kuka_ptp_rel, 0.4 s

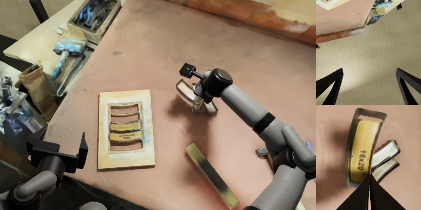R joints -65 39 -51 -98 18 73 -55, 518 -140 98, 16 17 -97, 85 -53 5, 1. L joints 30 69 125 -142 -6 -80 -55, 278 251 326, 93 -2 -36, 12 96 26, 89. Camera 29 18 999, 44 0 -90, 1 -100 1

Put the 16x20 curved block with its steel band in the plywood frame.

R: PTP_REL {A1 -2.86, A2 -3.65, A3 -4.15, A4 -0.09, A5 1.13, A6 -3.87, A7 0.73}
R: GRIP(0.0)
